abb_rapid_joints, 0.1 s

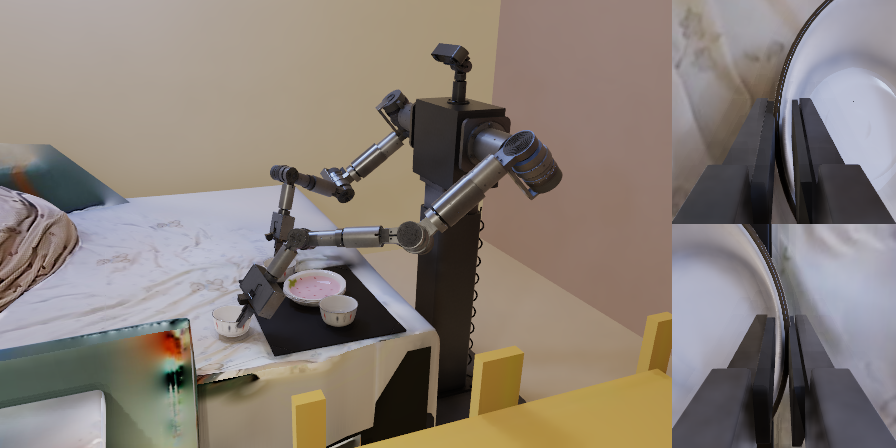R joints 139 -78 -111 -72 33 97 21, 564 -228 67, 26 20 -94, 0 -98 -21, 4. L joints -136 -101 140 -40 -5 52 -61, 777 169 55, 57 -7 -82, 15 -97 18, 5. Camera 1038 1674 905, -32 -88 -34, -94 35 0
T_ROB_R: MoveAbsJ [139.1,-78.5,-111.3,-71.7,32.6,96.6,21.3], vmax, fine, tool0;
T_ROB_R: g_MoveTo 4.3;
T_ROB_L: MoveAbsJ [-136.0,-100.5,140.3,-39.9,-5.1,52.2,-61.2], vmax, fine, tool0;
T_ROB_L: g_MoveTo 5.4;

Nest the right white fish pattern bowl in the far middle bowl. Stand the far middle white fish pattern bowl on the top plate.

T_ROB_R: g_MoveTo 0.0;
T_ROB_L: MoveAbsJ [-136.0,-100.5,140.3,-40.0,-5.1,52.3,-61.1], vmax, fine, tool0;
T_ROB_L: g_MoveTo 0.0;
